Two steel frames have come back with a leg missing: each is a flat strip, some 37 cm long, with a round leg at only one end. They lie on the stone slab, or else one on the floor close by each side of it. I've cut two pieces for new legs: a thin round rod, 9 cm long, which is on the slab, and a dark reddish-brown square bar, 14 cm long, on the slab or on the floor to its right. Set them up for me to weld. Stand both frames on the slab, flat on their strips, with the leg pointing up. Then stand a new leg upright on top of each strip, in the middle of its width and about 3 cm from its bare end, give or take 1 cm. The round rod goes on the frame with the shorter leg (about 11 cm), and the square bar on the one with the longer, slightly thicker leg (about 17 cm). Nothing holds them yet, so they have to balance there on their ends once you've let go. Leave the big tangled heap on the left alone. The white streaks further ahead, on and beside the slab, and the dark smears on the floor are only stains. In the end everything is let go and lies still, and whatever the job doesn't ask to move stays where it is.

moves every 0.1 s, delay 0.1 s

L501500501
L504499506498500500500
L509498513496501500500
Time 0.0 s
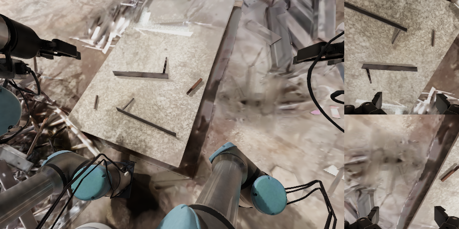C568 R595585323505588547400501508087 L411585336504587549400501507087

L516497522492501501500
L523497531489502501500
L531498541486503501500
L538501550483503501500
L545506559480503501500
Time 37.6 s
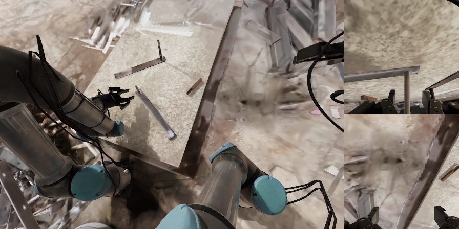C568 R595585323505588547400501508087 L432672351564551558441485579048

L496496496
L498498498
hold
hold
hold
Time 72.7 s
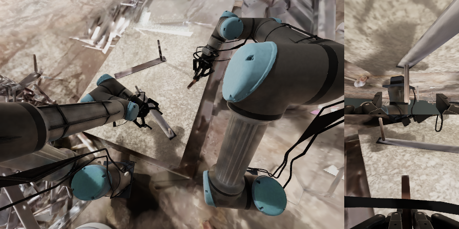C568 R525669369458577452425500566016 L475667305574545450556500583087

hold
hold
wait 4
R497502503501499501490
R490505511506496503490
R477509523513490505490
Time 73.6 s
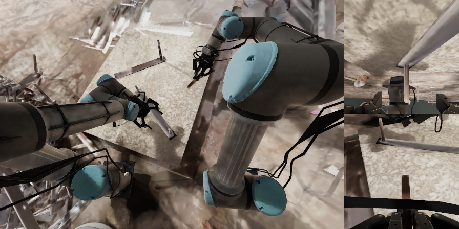C568 R525668370458577452425500566016 L475667305574545450556500583087

R460514537522483508490
R441517551531475511490
R421517562539467514490
R401515569546460516490
R382510572552454518490
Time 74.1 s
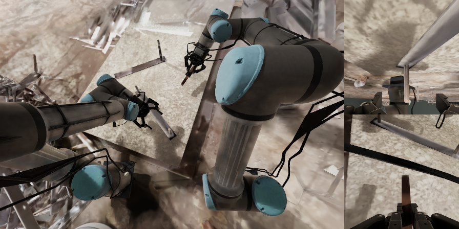C568 R509672383459585466413475543016 L475667305574545450556500583087

R403505555542463514490
R390499552545460515490
R377492546548456516490
R400492535539465512490
R383485530544460514490
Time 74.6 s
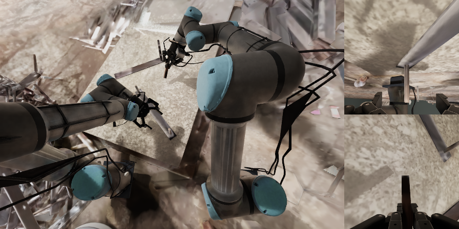C568 R476673400454588490413453485016 L475667305574545450556500583087

R372478521548457514490
R396481514539465511490
R384475506543462512490
R379470497545461513490
R372465488548459513490
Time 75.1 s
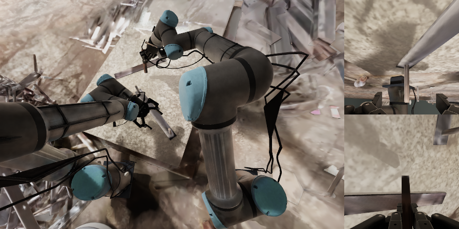C568 R443667406443582508435461435016 L475667305574545450556500583087

R399472487538468511490
R404471480536469510490
R415473477533473509490
R425475476530476508490
R440479479524481507490
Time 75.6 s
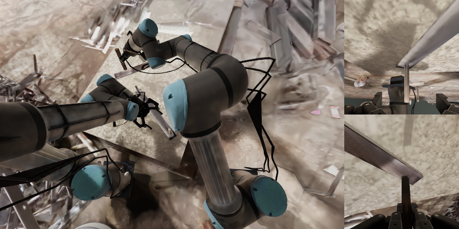C568 R412658401430570517466488407016 L475667305574545450556500583087

R460486485516487505490
R476492491510492503490
R487496496505496502490
R493498498503498501490
R496500500
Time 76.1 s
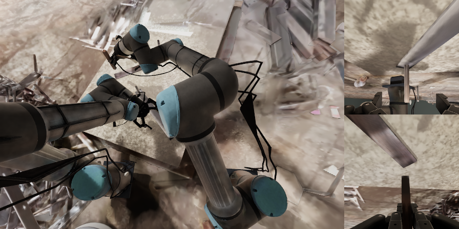C568 R403654397426564518476500403016 L475667305574545450556500583087

R497500500
hold
hold
hold
hold
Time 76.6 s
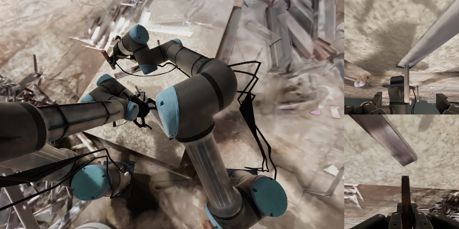C568 R402654397425564518477501403016 L475667305574545450556500583087

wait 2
R501506500
R501512500
R502517500
R502517500
R502518500
R502518500
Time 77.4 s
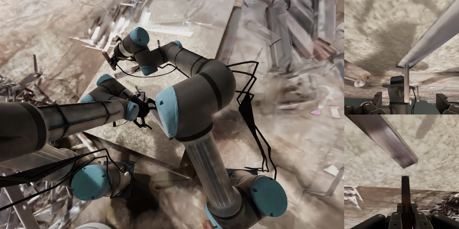C568 R402657397425564518477501403016 L475667305574545450556500583087

R502517500
R502517500
R502516500
R502515500
R502513500
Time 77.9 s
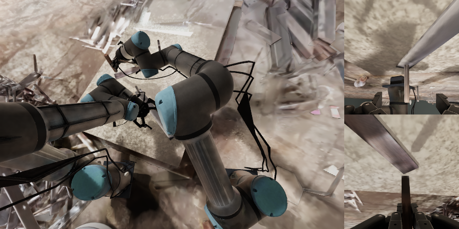C568 R402662397425564518477501403016 L475667305574545450556500583087

R502512500
R502511500
R501510500
R501508500
R501507500
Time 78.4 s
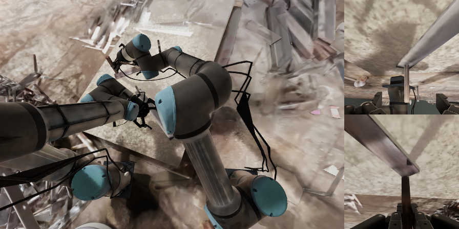C568 R402665397425564518477501403016 L475667305574545450556500583087

R501507500
R501507500
R501507500
R502507500
R502506500
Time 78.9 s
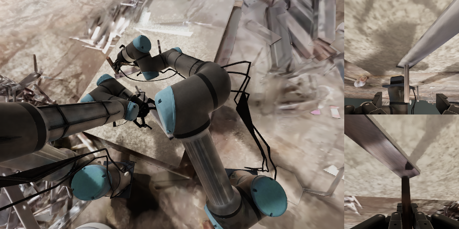C568 R402666397425564518477501403016 L475667305574545450556500583087

R502506500
R501506500
R501506499
R501506499
R501506499
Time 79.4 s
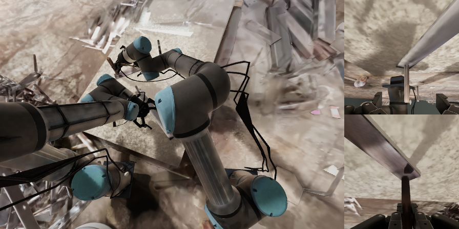C568 R402668397425564519477501403016 L475667305574545450556500583087

R501506499
R501506500
R501505500
R501504500
R501503500
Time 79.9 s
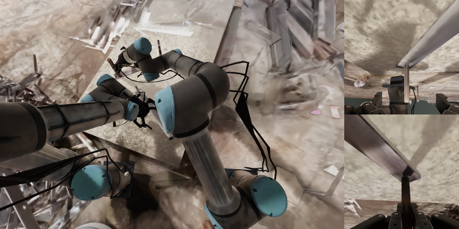C568 R403669397425564518477501403016 L475667305574545450556500583087

R501502500
hold
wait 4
R500500500500500500531
R500500500500500500531
R500500500500500500531
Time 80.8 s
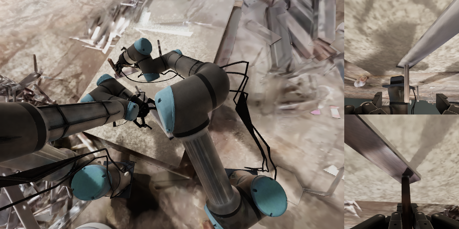C568 R403670397425564518477501403016 L475667305574545450556500583087

R500500500500500500531
R500500500500500500529
R500500500500500500513
hold
hold
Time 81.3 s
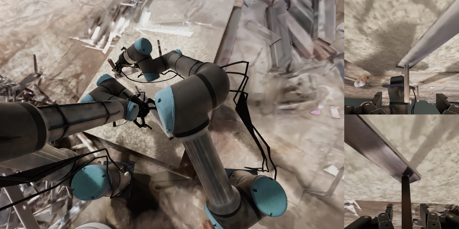C568 R403669397425564518477501403048 L475667305574545450556500583087

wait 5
R505496499500500500539
R509493498500500500539
R514489496500500500539
R514487496500500500539
R515485496500500500531
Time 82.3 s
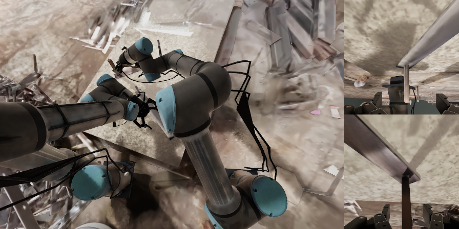C568 R405668397425564518477501403071 L475667305574545450556500583087

R516484496500500500517
R517484496
R518483495
R518483495
R515485496
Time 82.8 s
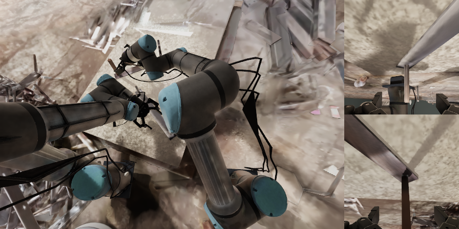C568 R410664395425564518477501403087 L475667305574545450556500583087

R516485496
R516485496
R516485496
R512488497
R508491497
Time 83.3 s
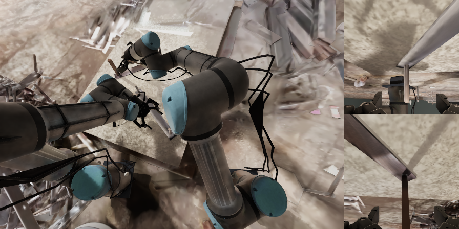C568 R415660394425564518477501403087 L475667305574545450556500583087

R505495498
R503497499
R501498499
hold
hold
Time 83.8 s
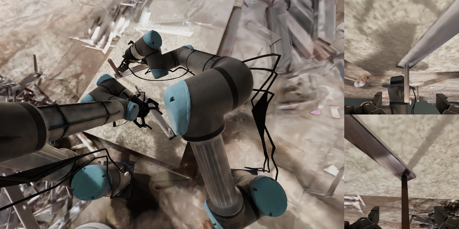C568 R416659394425564518477501403087 L475667305574545450556500583087

hold
hold
hold
hold
hold
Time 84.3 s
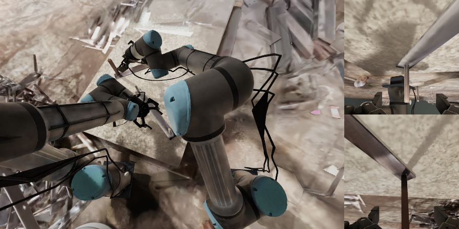C568 R416658394425564518477501403087 L475667305574545450556500583087

hold
hold
hold
hold
hold
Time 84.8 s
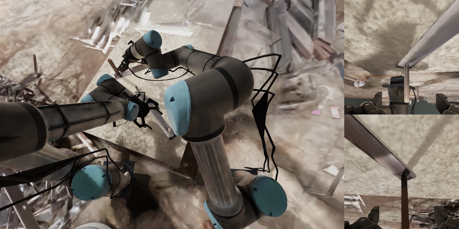C568 R416658394425564518477501403087 L475667305574545450556500583087

done
